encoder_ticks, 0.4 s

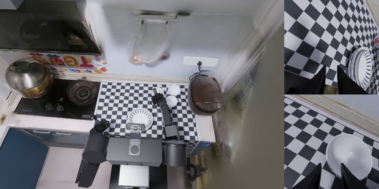R joints -23 8 13 -82 -7 16 50, 564 -113 97, 73 28 -62, 46 -88 15, 33. L joints -19 -19 2 135 48 47 -61, 279 253 124, 65 -23 -72, 40 -70 59, 19. Camera -192 -45 1345, 52 3 -85, 6 -100 0
1786,2134,2201,1117,1966,2229,2618,33,1834,1832,2070,3584,2595,2587,1354,19

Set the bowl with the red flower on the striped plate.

1781,2125,2207,1134,1972,2226,2612,33,1828,1837,2077,3587,2601,2582,1355,20
